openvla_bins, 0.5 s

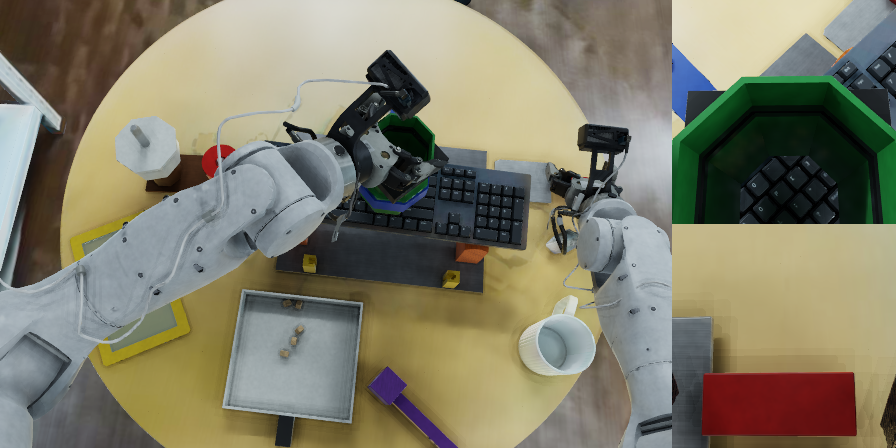R 428 -97 963, 10 -55 83, 99 11 -4, 89. L 98 -117 698, 68 -38 63, 62 75 -22, 100. Camera 918, 0 -31 -95

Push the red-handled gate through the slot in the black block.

127 128 130 128 127 127 33 128 128 128 128 128 128 125
